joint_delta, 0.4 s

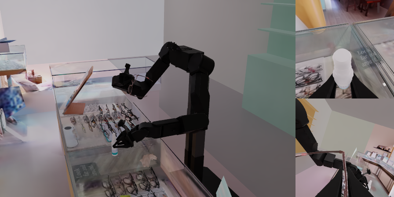R joints -34 17 21 -91 -47 73 6, 475 -8 486, -20 93 32, 94 8 34, 8. L joints 29 -35 -11 66 37 -24 -32, 710 364 259, 83 -29 -47, -32 -95 0, 22. Torso joints 13. Base. Camera 1084 1689 1010, -36 -87 -34, -92 39 0

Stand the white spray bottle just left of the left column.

R500500500500500500500492 L499499506532521515454494 B500500500
